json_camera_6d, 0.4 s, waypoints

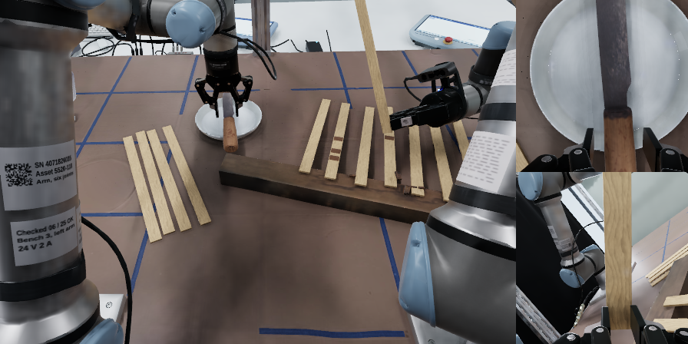R 271 -97 715, -89 29 -34, -37 -6 93, 23. L -78 -153 894, 3 72 69, 100 -5 1, 46. Camera 601, -3 -70 -71
{"right": {"position": [0.271, -0.097, 0.715], "rotation": [-0.254, -0.954, -0.158, -0.367, -0.056, 0.928], "gripper": 0.023}, "left": {"position": [-0.078, -0.153, 0.894], "rotation": [-0.041, -0.688, 0.725, 0.999, -0.052, 0.008], "gripper": 0.046}}

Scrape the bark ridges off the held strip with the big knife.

{"right": {"position": [0.271, -0.097, 0.715], "rotation": [-0.254, -0.954, -0.157, -0.368, -0.054, 0.928], "gripper": 0.000}, "left": {"position": [-0.113, -0.180, 0.838], "rotation": [0.494, -0.617, 0.612, 0.869, 0.330, -0.369], "gripper": 0.046}}
